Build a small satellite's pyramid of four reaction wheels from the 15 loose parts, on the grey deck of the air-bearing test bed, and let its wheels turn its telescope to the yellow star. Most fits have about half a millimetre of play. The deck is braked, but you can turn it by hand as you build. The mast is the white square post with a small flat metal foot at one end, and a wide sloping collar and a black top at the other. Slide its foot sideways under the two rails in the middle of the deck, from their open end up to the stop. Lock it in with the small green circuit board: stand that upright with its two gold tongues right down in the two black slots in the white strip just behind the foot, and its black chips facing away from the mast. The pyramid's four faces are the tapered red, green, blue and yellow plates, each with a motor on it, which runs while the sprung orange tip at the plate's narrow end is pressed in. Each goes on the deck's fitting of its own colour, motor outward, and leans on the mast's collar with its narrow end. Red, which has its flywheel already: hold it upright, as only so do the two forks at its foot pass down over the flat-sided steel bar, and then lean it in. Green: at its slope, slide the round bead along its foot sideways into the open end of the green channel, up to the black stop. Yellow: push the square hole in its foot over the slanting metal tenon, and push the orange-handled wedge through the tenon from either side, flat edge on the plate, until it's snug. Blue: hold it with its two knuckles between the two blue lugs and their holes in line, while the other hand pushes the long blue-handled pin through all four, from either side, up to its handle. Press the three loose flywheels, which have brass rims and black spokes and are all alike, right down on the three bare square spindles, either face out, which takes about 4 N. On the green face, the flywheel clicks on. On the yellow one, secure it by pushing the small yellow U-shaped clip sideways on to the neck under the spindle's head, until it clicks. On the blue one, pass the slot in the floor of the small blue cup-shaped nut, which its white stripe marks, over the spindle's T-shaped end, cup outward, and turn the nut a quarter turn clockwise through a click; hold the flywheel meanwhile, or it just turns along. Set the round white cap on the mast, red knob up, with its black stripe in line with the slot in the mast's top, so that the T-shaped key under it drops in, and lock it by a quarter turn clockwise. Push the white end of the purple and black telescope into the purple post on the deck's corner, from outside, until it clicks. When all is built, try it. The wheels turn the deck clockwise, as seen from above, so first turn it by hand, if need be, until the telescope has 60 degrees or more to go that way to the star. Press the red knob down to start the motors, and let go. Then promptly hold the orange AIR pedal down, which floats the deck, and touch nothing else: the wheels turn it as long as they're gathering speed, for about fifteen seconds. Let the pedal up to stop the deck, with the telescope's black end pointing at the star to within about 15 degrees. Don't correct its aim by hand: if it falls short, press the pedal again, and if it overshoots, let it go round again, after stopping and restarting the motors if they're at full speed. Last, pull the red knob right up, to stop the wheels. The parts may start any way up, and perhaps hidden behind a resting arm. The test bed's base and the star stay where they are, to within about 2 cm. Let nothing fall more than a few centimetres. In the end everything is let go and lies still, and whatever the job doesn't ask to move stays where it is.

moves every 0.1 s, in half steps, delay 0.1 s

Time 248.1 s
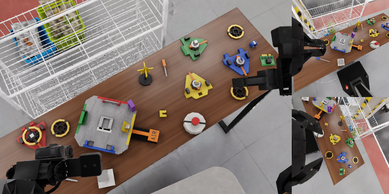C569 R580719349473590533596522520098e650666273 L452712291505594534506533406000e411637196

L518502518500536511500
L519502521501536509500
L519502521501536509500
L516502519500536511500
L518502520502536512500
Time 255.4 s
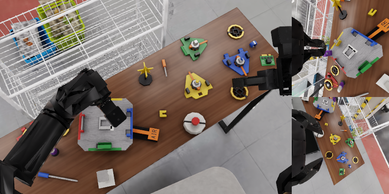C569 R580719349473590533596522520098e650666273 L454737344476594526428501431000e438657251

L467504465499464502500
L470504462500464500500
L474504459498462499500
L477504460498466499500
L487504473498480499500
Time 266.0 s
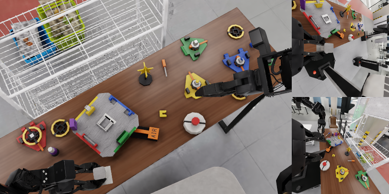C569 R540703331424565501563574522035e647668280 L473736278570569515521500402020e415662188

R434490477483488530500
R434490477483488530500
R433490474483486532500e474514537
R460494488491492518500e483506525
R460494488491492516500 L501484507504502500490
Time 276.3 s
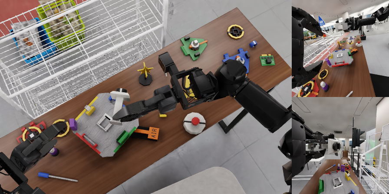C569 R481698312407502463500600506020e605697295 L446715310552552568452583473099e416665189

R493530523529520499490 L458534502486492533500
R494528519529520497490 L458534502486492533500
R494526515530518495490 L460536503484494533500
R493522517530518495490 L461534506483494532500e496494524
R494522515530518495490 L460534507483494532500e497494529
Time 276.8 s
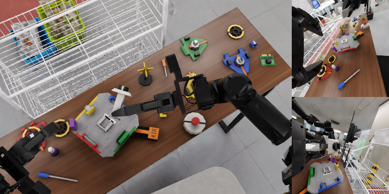C569 R479708318403515482508594533020e609700287 L433725310527574562433560457099e416664191

R497522514531516493490 L458536507483496532500
R495522511530514491490 L458538507483496532500
R495522513531516489490 L455540505481494531500
R494522510531514489490 L452544506481494531500
R494522508529512488490 L449546507481496531500
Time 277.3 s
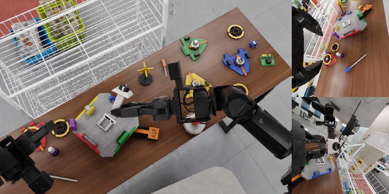C569 R478715323404526503523579556020e611702280 L421736311500588548421530446099e416665200

R496512505518508494490 L471528503489498517500
R495510502515506495490 L470528505488498514500
R496518509522508489490 L453542504485496522500
R496514505517508490490 L465538505487496516500
R494514504520508489490 L470538505491498511500
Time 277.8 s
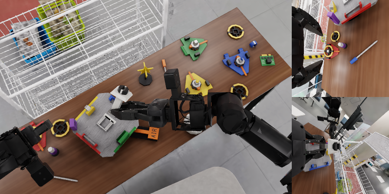C569 R478720325407533516535564568020e611703277 L410746312481591536420507441099e418667210

R494522510528510485490 L466540510493498512500
R492524510528510484490 L483528504493498506500
R493526508527510481490 L497508503
R490524509527510481490
R488524508525508480490
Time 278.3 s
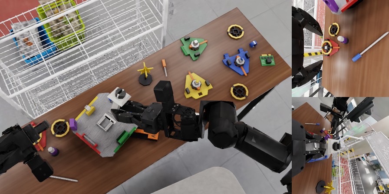C569 R477727329416542534551539577020e609705275 L405752313475592531420499440099e420669215

R488530508526508478490
R489532511526508478490
R489536506522506479490
R489530506516504483490
R491524505512504486490
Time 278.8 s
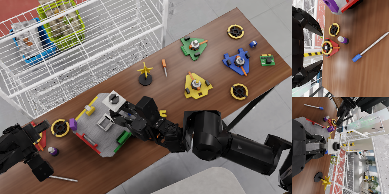C569 R476735332428548550561510578020e603706277 L405752313475592531420499440099e420669216

R494514504507502492490
R494512500503500497490
R497512503503502497490
R496514500
R493512501503502499490
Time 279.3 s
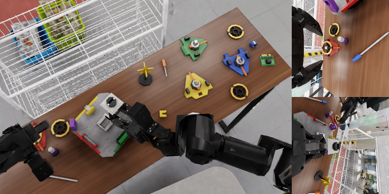C569 R475740332432550554563502577020e600707277 L405752313475592531420499440099e420669216

R495514502503502497490
R496512500
R497506501
hold
hold
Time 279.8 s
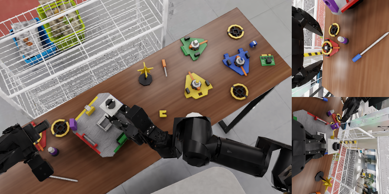C569 R474742332433550555564500577020e599707277 L405752313475592531420499440099e420669216

R497498501
R497498501
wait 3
R498500499500498500490
R499500497500496500490
R500506496
R500512496500496500490
R499516493
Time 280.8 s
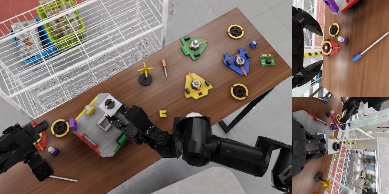C569 R473742332432550554563500578020e599707277 L405752313475592531420499440099e420669216

R500518496
R496512490
R493508486
R489502485
R491502485
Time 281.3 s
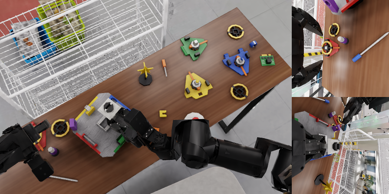C569 R472745330432550554562500579020e599708277 L405752313475592531420499440099e420669216

R489500485
R485500483
R483500478
R484500476
R490500487
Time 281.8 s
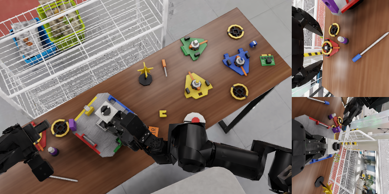C569 R470745327432550554562500578020e597708275 L405752313475592531420499440099e420669216

R490500487
R491500485
R493500491
R490500487
R489500485
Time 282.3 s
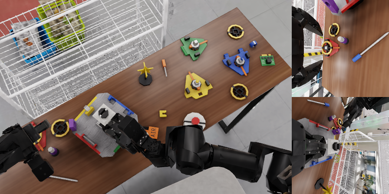C569 R468745325432550554562500578020e595709275 L405752313475592531420499440099e420669216

R492500488
R496500494
R498500495
R497500497
R497500497
R497500497
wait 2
R497500497
R494500493
R496500494
R496500494
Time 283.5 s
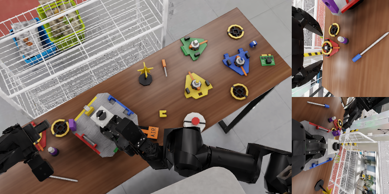C569 R467745324432550554562500578020e594709274 L405752313475592531420499440099e420669216

R498500495
R498500495
R498500495
R498500495
R498500495
R498500495
R498500495
R498500495
R498500495
R498500495
R498500495
R495500496
R495498496499498502490
R495500496
R495502496
R498504495
R500504494
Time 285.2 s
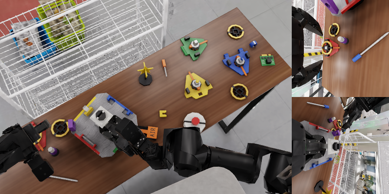C569 R466745323431549554562501579020e594709274 L405752313475592531420499440099e420669216

R501500492e508496512
R501500492e508496512
R500498496
R498498499499498502490
R499500497
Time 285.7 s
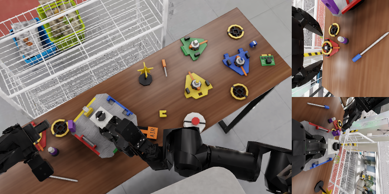C569 R466745323431549553562501579020e594709276 L405752313475592531420499440099e420669216

R497502497
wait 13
R497500497
R496498498
R496500498
R497502497
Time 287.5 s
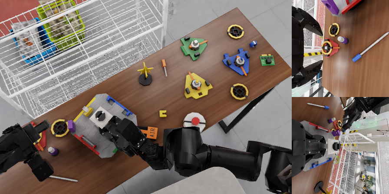C569 R466745323431549553561501579020e595709276 L405752313475592531420499440099e420669216

R498504495
R500504494
R500502494500498500490
R500500494e505496509
R500498494
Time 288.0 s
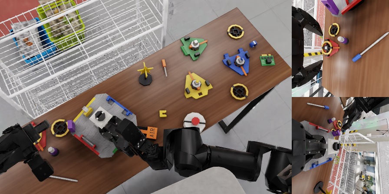C569 R466745323430549553561501579020e595709276 L405752313475592531420499440099e420669216

R497498497
R497500497
R499502497
hold
hold
hold
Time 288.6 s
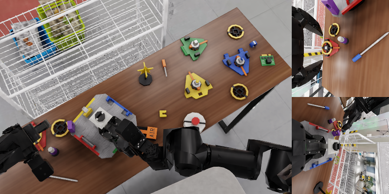C569 R466745322430549553561501579020e595708277 L405752313475592531420499440099e420669216

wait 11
R500500500
R500500500500498500514
R500500500500498500508
R502502501500500500506
R505502504
R505502504
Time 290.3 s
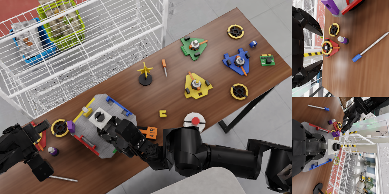C569 R465745322429549552560502580027e595708277 L405752313475592531420499440099e420669216

R505502504
R503502503
R503498503
R502494501
R500494500
R498496499
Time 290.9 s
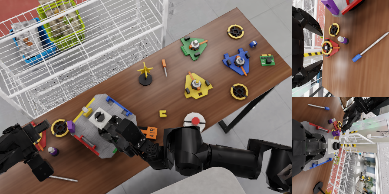C569 R466744322430549552560501580027e595708277 L405752313475592531420499440099e420669216

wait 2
R497498497
R496498494
R493498491
R491498490
R494500493
R497500497
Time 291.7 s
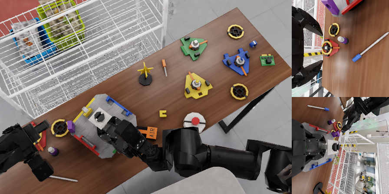C569 R465744321430549552560501580027e594708277 L405752313475592531420499440099e420669216

R497500497
R497500497
R497500497
R497500497
R497500497
R497500497
R497500497
R499500497
R499500497
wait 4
R499500497500500500506
R499500497500500500506
R501500498500500500505
hold
hold
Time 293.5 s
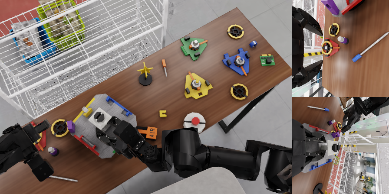C569 R465744321430549552560501580033e594708277 L405752313475592531420499440099e420669216

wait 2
R512494498
R521488491
R533476483501498498500
R544466477503498497500
R559468492509498493500
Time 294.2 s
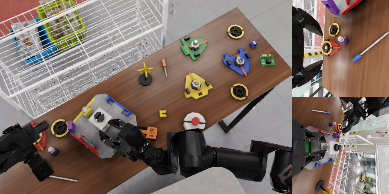C569 R469741317430549551559501581034e599707277 L405752313475592531420499440099e420669216

R570480509514496486500
R568484519515496485500
R565488527515496485500
R568496534518494483500
R570500540518494482500
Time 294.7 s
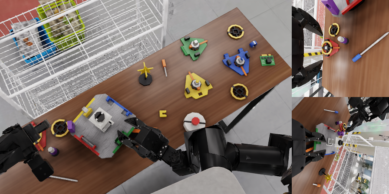C569 R485737318433552553554485583034e611702281 L405752313475592531420499440099e420669216

R570500540519492480500
R568498539520492478500
R559496535518494482500e535466519
R555494534518492482500
R565498536521490476500
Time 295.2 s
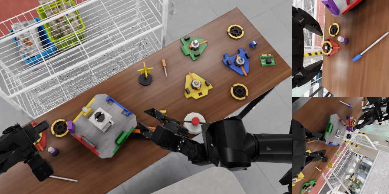C569 R501737325438555556543464583034e623692288 L405752313475592531420499440099e420669216

R552496532517494481500
R551496529517492481500
R560496533520490478500
R546496530516492483500
R543498526515492480500
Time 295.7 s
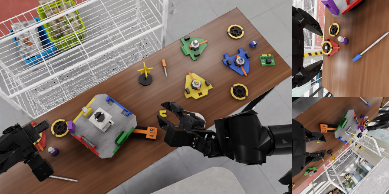C569 R515737332443557559528446579034e630681294 L405752313475592531420499440099e420669216

R558496532520488473500
R541494526514492482500
R543496526514492482500
R556498532519488475500
R568496539521486470500
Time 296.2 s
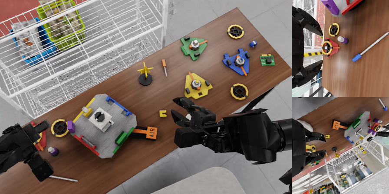C569 R527738337449560561509433574034e635671298 L405752313475592531420499440099e420669216

R566496534519486469500
R565496536519486469500
R565498536517484468500
R567496536517484468500
R568496534517484468500
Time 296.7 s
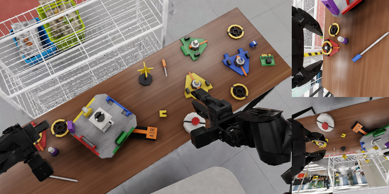C569 R544738345457564564479424561034e640657301 L405752313475592531420499440099e420669216

R567498532516484467500
R568500534516484467500
R570500535516486467500
R572502534514486467500
R571502533512484466500
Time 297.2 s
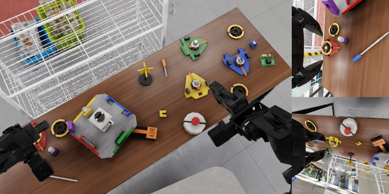C569 R560738352466566567449427546034e644646299 L405752313475592531420499440099e420669216

R574502537512484466500
R574502537512484466500
R574502535512484466500
R548500524508490480500
R548498526506490481500
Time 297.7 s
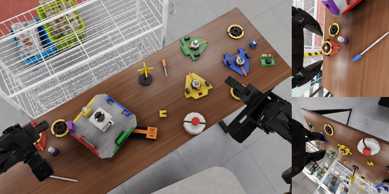C569 R576739359476569569424442531034e646635297 L405752313475592531420499440099e420669216

R556496532508484475500
R550494531508490480500
R549498529507490479500
R556498532506486474500
R554496531507490479500
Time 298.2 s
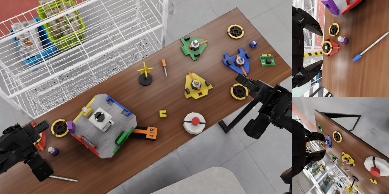C569 R588740364481570569412457519034e646629296 L405752313475592531420499440099e420669216

R551498529507490479500e491476507
R558500532506486474500e490474509
R557500530505488478500
R559500531504488480500
R561500536505486478500
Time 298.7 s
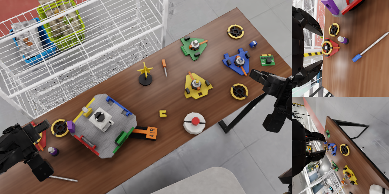C569 R602741370487571569404474509034e644624297 L405752313475592531420499440099e420669216

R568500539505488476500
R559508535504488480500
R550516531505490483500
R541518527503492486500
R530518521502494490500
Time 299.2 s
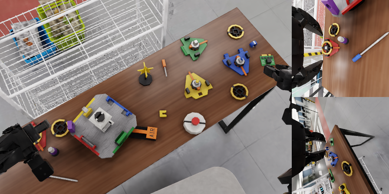C569 R617745377493571570400492498034e644623298 L405752313475592531420499440099e420669216

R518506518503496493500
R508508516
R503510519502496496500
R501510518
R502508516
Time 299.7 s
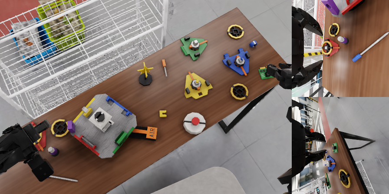C569 R621748380495571570400497495034e644627298 L405752313475592531420499440099e420669216

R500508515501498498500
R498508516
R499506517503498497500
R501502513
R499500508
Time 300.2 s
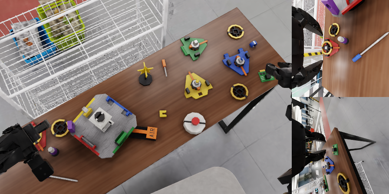C569 R621751382496571570400500494034e644631298 L405752313475592531420499440099e420669216

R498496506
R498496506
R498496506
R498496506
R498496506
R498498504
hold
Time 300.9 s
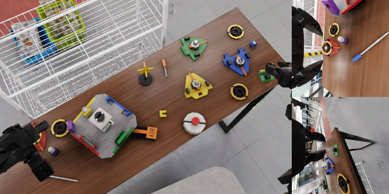C569 R621751383496571571400500494034e644631299 L405752313475592531420499440099e420669216

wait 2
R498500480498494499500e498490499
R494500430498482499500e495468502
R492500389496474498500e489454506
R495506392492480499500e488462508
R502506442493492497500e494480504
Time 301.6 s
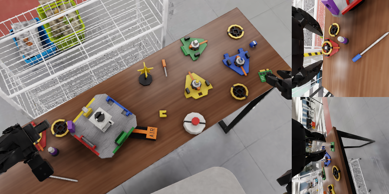C569 R618750370486571569402499481034e643626299 L405752313475592531420499440099e420669216

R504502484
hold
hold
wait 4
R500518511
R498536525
